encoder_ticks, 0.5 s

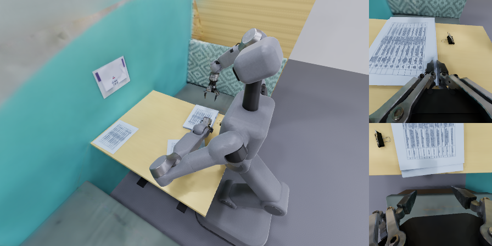R joints -87 -42 9 96 44 19 -44, 355 -468 79, -1 17 -99, 100 9 0, 88. L joints 2 -60 69 -124 -59 34 -12, 232 -183 41, 6 -76 -64, -100 -9 0, 9. Camera -23 672 991, 34 -61 -72, -87 -49 0
1060,1568,2151,3142,2551,2266,1548,88,2069,1370,2834,638,1375,2434,1908,9

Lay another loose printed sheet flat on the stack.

1067,1535,2187,3197,2496,2285,1557,80,2007,1382,2870,628,1333,2396,1896,24
